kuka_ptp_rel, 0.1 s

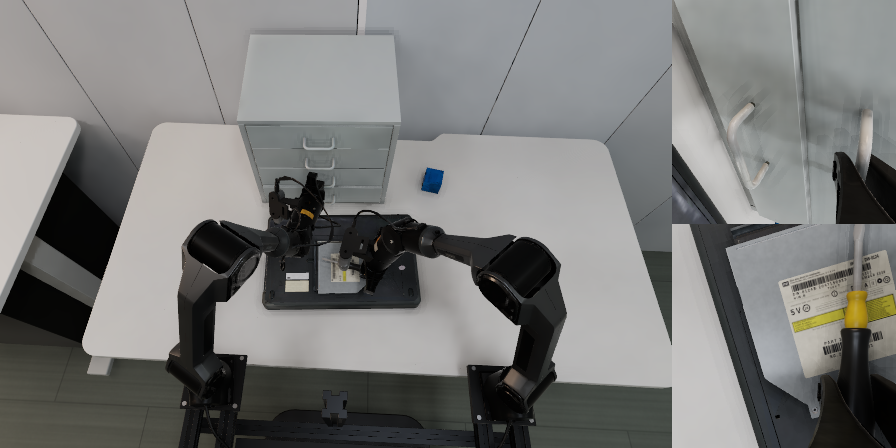R joints 40 113 -62 15 33 -47, 259 -19 67, 4 26 -96, 98 -21 -2, 25. L joints -39 119 -50 -28 -42 -78, 447 102 133, 90 -19 -38, 38 -5 92, 6. Camera -100 39 980, 46 2 -89, 4 -100 0

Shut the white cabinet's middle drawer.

R: PTP_REL {A1 0.07, A2 -1.18, A3 -0.92, A4 -0.64, A5 2.04, A6 0.87}
R: GRIP(0.0)
L: GRIP(0.0)
